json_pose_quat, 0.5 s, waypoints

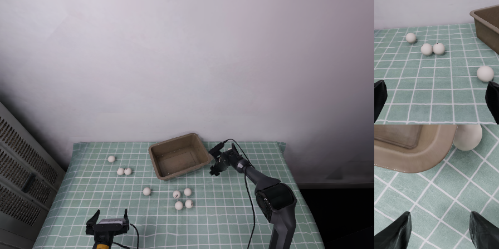R 419 -167 80, 28 4 -96, 59 -80 14, 55. L 175 308 155, 94 7 -34, 3 -99 -10, 100. Camera -79 31 950, 68 -3 -73, -2 -100 2
{"right": {"position": [0.419, -0.167, 0.080], "rotation": [0.028, 0.937, 0.318, 0.141], "gripper": 0.055}, "left": {"position": [0.175, 0.308, 0.155], "rotation": [0.050, -0.818, 0.015, -0.572], "gripper": 0.100}}

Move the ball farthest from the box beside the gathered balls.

{"right": {"position": [0.553, -0.275, 0.080], "rotation": [0.035, 0.958, 0.195, 0.209], "gripper": 0.056}}
